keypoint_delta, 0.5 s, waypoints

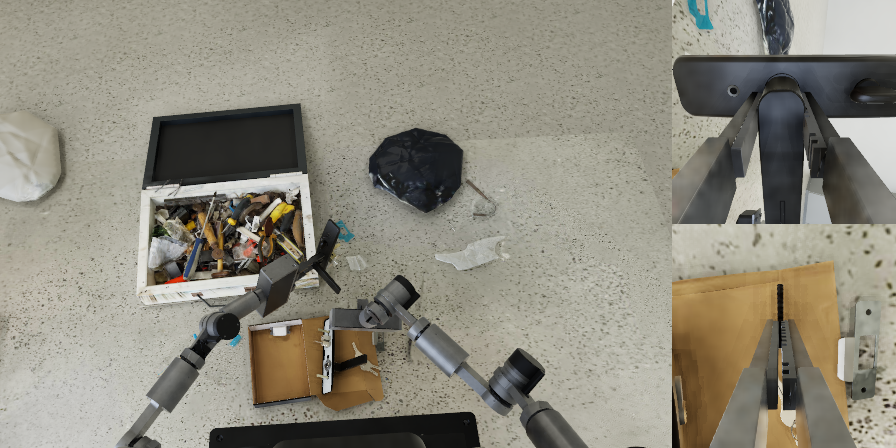R 38 1385 426, -11 97 22, 99 11 -1, 2. L -60 1241 545, 71 31 63, 24 -95 20, 22. Camera 1428, -1 89 46, 100 1 0

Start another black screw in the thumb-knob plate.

R500500500504501500495500500 L499498501488522502512476497
